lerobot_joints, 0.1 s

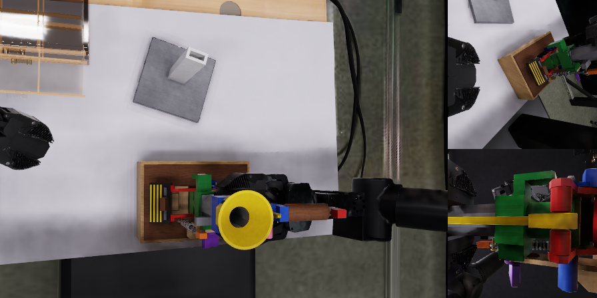R joints 100 -124 -40 -115 139 60 -3, 221 13 264, 1 98 21, -100 1 -2, 38. L joints -85 82 -98 -97 39 -26 -84, 319 277 204, -30 -66 -68, -86 50 -10, 0. Camera 292 202 876, 4 -30 -95, -1 -95 30
{"right_j1.pos": 99.7, "right_j2.pos": -123.7, "right_j3.pos": -40.2, "right_j4.pos": -115.4, "right_j5.pos": 138.9, "right_j6.pos": 60.3, "right_j7.pos": -3.0, "right_grip.pos": 46, "left_j1.pos": -85.0, "left_j2.pos": 81.7, "left_j3.pos": -97.6, "left_j4.pos": -97.2, "left_j5.pos": 39.3, "left_j6.pos": -25.8, "left_j7.pos": -84.5, "left_grip.pos": 0}

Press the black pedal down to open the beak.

{"right_j1.pos": 99.4, "right_j2.pos": -123.4, "right_j3.pos": -39.8, "right_j4.pos": -115.5, "right_j5.pos": 138.8, "right_j6.pos": 59.7, "right_j7.pos": -3.2, "right_grip.pos": 0, "left_j1.pos": -84.7, "left_j2.pos": 81.3, "left_j3.pos": -97.7, "left_j4.pos": -95.2, "left_j5.pos": 39.9, "left_j6.pos": -27.2, "left_j7.pos": -85.5, "left_grip.pos": 0}
